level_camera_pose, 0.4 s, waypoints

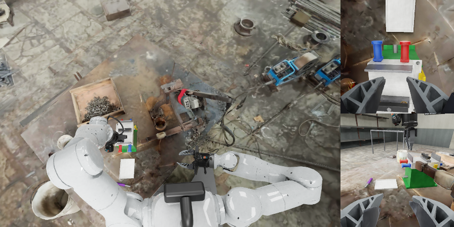R 49 1012 184, -96 25 11, 11 0 99, 42. L -295 1006 283, 9 99 8, -100 9 -3, 29. Camera 1213, -1 91 41, 100 1 0
R512753296404525511511500599042 L426751321509599508400509497029

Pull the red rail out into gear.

L422760313517598513402517495030
